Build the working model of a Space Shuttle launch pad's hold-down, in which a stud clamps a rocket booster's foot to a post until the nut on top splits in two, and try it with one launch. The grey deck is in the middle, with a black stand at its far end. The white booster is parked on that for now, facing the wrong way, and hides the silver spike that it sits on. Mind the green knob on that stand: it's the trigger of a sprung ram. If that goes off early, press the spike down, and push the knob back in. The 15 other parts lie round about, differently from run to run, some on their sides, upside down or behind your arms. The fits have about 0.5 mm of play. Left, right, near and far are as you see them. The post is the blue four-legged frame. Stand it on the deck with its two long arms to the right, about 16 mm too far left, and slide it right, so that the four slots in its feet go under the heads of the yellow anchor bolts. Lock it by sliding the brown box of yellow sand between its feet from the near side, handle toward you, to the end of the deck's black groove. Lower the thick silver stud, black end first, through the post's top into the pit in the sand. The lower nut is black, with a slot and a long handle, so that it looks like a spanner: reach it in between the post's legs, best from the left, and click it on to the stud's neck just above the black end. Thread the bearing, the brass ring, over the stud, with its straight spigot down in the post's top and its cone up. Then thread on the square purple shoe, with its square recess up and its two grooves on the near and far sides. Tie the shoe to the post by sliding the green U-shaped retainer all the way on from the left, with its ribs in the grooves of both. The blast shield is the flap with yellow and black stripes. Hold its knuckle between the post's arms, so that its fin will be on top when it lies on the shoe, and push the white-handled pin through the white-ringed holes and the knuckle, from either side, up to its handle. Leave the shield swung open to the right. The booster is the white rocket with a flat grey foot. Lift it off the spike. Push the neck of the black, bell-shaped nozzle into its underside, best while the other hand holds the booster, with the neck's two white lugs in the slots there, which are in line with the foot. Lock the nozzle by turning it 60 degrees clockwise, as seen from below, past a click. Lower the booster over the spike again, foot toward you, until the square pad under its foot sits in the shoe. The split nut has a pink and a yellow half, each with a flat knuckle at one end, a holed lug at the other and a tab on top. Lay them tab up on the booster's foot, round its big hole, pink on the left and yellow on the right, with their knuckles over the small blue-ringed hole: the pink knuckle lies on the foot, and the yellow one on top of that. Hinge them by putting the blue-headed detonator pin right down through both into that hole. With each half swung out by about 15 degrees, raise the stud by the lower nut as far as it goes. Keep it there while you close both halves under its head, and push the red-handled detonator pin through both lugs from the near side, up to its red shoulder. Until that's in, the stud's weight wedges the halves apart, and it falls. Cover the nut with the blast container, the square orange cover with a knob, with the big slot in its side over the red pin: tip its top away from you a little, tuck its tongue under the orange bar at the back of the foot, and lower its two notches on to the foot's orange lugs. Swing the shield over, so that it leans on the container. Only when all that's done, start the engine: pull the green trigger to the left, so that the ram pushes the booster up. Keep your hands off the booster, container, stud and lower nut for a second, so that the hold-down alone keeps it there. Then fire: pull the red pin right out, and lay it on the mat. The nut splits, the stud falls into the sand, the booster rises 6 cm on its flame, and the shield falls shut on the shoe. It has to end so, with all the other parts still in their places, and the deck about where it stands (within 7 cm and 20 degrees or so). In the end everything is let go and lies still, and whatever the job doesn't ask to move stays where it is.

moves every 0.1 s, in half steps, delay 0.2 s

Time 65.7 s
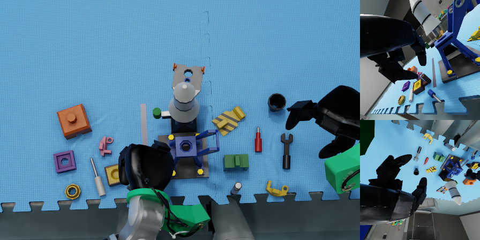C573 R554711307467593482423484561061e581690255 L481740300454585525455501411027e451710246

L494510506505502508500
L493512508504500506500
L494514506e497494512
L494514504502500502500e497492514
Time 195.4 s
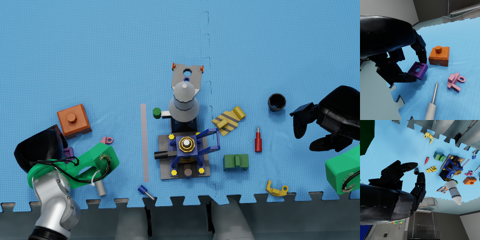C573 R554711307467593484423483561021e584682255 L440748307501600500524500403040e441704242

L494496502
L494496502
L494496502
L494496502
L494496502
L496496502
L496498500
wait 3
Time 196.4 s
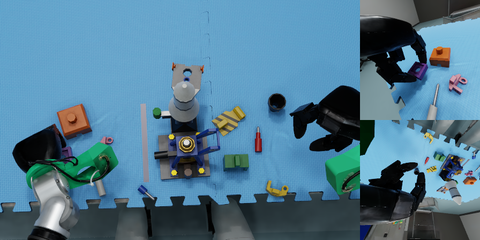C573 R554711307467593484423483561021e584682255 L439748307501600501524501403040e441704242

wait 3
R470496494502500502512 L526488498495504490490
R443492488506500502512 L551476494488506477490
R423488484510500505511 L563470491482508469490
R417482488512500503508 L565472491482508467490
R425482488512500503507 L555476492484506471490
R425484486510502503506 L553476492486506473490
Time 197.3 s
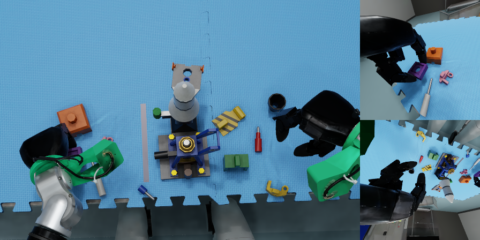C573 R545710305465593486423480561026e585682253 L447744306512599494520492402040e440703243

R423488486510502503505 L553476492484506473490
R425490484510500503505 L553478492486506473490
R425490484512500501505 L555476492484506473490
R423488486512502501505 L559476490484506471490
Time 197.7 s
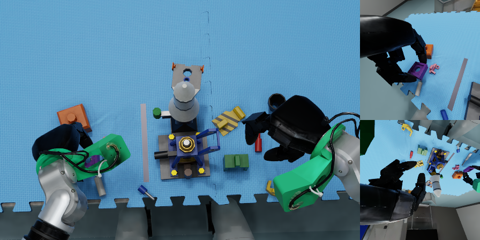C573 R531707303462592491424475560028e585683253 L455740304526595485515481403040e440702245

R429490487510502501505 L555476492486506473490
R431490487510502501505 L563474489482508469490
R431492487510502501505 L571468489481508464490
R441510490508502499505 L579464488477510460490
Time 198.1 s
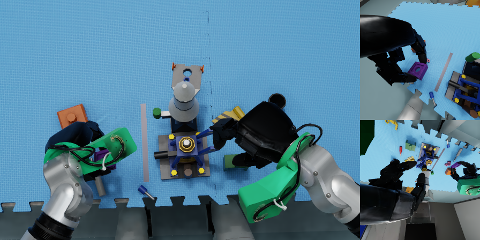C573 R518704300460592496425469558028e581687258 L464736303539589476508471405040e442702249

R458526495506502498505 L579464486477510460490
R480526499504502496505 L579464486477510458490
R490510501506500498505 L579466486477510460490
R498502502504500498505 L579464486475510460490
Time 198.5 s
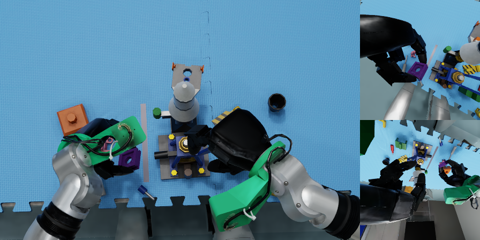C573 R508706298459591498425468558028e576691263 L477730301556575464495460409040e445702253

R496496502506498500505 L575466486477510462490
R496496502 L551476488482506473490
R496496502 L545480489486508477490
L543478491488508477490
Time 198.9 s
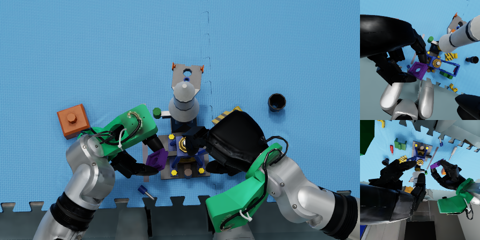C573 R508707298460592499425468558028e575692263 L490724299568557453482451414040e449702257

L547478491488508477490
L539480493487506481490
R498498502 L533484492489506485490
L529486492491506485490
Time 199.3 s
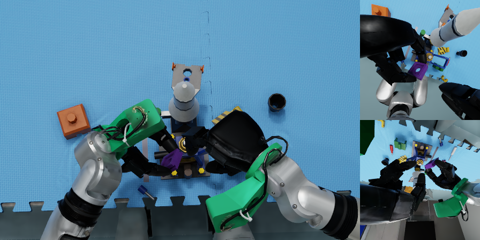C573 R508707298460592499425468558028e575692263 L496721298572546449475449418040e453703259

L527488492493506487490
L525486494495506488490
L525486494493506489490
L525486494493506487490
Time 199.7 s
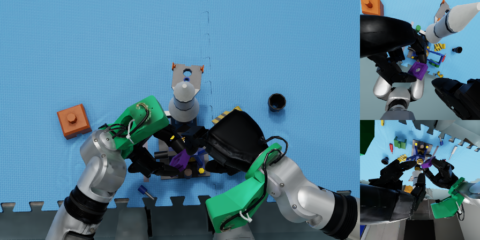C573 R508707298460592500425467557028e575692263 L499720298575539446471447420040e455703260

L523490494495506490490
L517492493497506492490
L512494495498504496490
L510494495498504496490
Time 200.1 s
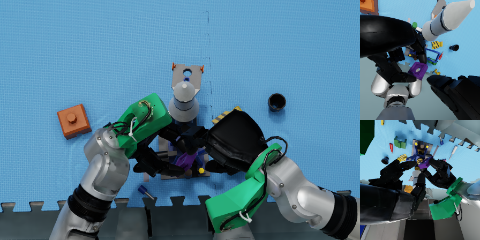C573 R508707298460592501425467557028e575692263 L502719298576535445468447422040e456704261

L510494495498504496490
L510494495498506496490
L511494493498506496490
L511494493498506496490
L511494493498506496490
L511494493498506496490
L510494495498506496490
L508496495
L506498496
L506500496
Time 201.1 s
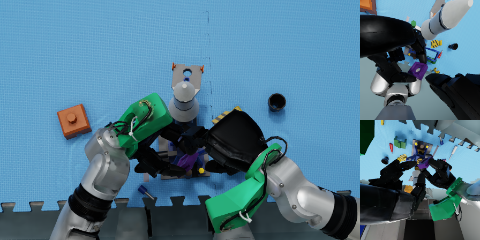C573 R508707298460592501425467557028e575692263 L502718297576533444466447423040e456704261

L504500498
L506498498
L504500498
L504500496
L504500496
L504500496
L504500496
L504500496
L504500498
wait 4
R494510500
R490518501
R492516503
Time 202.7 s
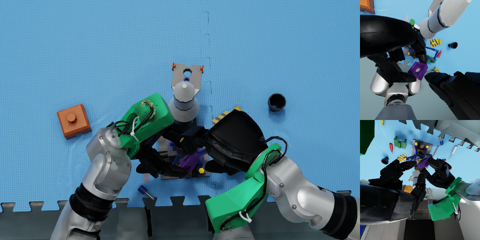C573 R507707298460592501425466557028e575692263 L503718297575533443465446423040e457704261

R496516504
R494516504
R492516501
R494514502
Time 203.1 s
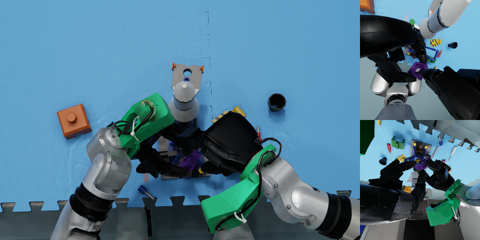C573 R506710298460591501425466557028e574693263 L503718297575533443465446423040e457704261

R496514502
R496514502
R496514502
R498508502
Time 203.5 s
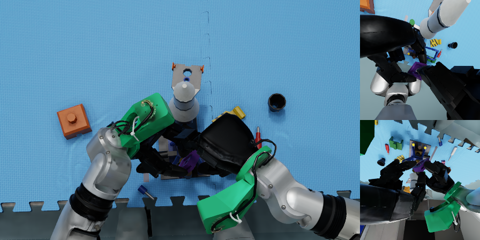C573 R505712299460591501425466557028e573695263 L503718297575533443465447423040e457704261

R500504500
hold
hold
hold
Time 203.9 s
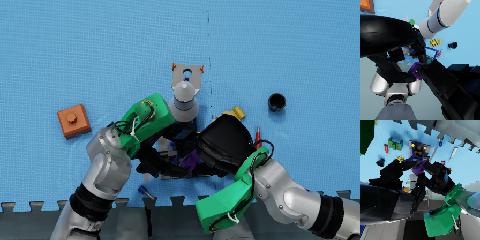C573 R504713299460592501425467557028e572695263 L503718297575533443465447423040e457704261

hold
R502502500
R502502500498502500500
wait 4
R500500500500500500469
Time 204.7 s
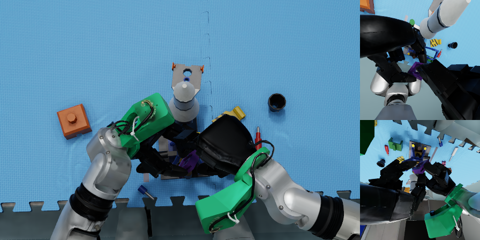C573 R504714299460592501425467558029e573695263 L503718297575533443465447423040e457704261

R500500500500500500469
R500500500500500500480
R500500500500500500490
R500500500500500500490
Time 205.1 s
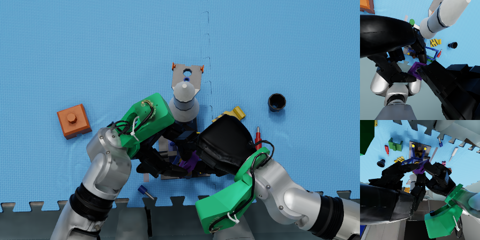C573 R504714299460592500425467558015e573695263 L503718297575532443465447423040e457704261

R500500500500500500490
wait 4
L500500500500500500522
L500500500500500500522
L500500500500500500518
L500500500500500502512
L500500500500500502509
